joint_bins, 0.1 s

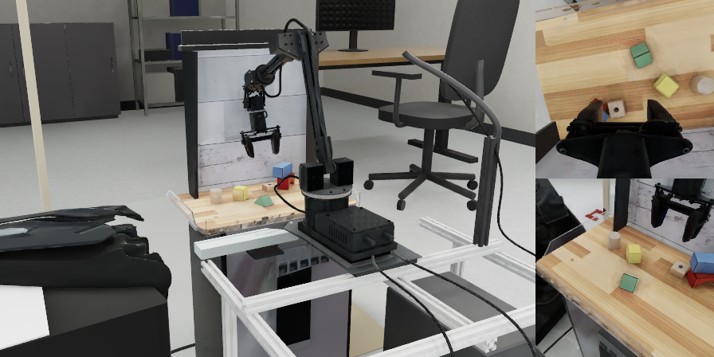R joints -4 19 5 -3 75 8, 327 -32 113, -18 -6 -98, 19 98 -10, 52. Camera -836 561 436, 85 -44 -29, -46 -89 -1

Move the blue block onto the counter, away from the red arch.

123 129 126 129 125 136 255
